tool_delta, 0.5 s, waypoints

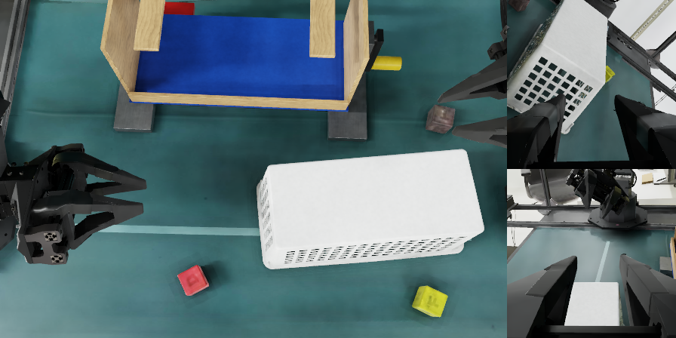R 191 398 174, -98 2 -17, -17 8 98, 30. L -140 492 118, 99 14 8, 15 -60 -79, 35. Camera 690, -1 96 29, 100 1 0

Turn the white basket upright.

R448499469510469530489 L440467535512493457477
